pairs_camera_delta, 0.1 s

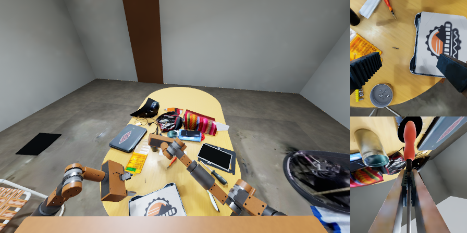R -101 131 795, -25 -13 96, -92 -27 -27, 4. L -226 347 611, 42 57 71, 43 57 -70, 88. Base. Camera 820, 1 -78 -63

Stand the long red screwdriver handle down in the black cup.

R: position x=-2 y=-7 z=+10 rotation rx=+0.0 ry=+0.0 rz=+0.1 grip=-4 | L: position x=+0 y=+0 z=+0 rotation rx=+0.1 ry=+0.0 rz=+0.0 | base forward=+0 left=+0 turn_left=+0.0
